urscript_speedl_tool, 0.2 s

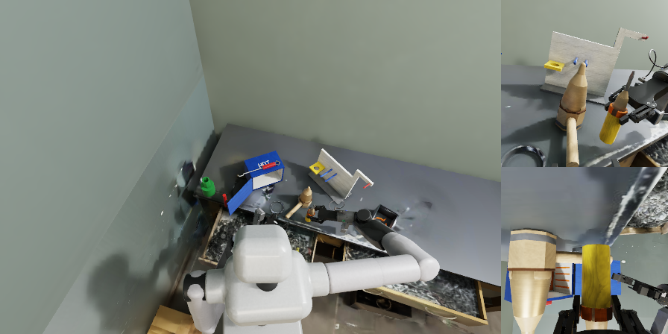R 282 1237 547, -82 46 33, -38 -1 -93, 39. L 134 1255 521, 79 25 56, 61 -25 -75, 70. Camera 1340, -2 83 56, 100 2 0

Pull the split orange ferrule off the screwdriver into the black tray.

speedl(in_tool([0.000, 0.000, 0.000, 0.00, 0.00, 0.00]), a=5) # right
rq_move(255) # right
speedl(in_tool([-0.021, 0.136, 0.229, -0.07, -0.13, 0.51]), a=5) # left
rq_move(0) # left
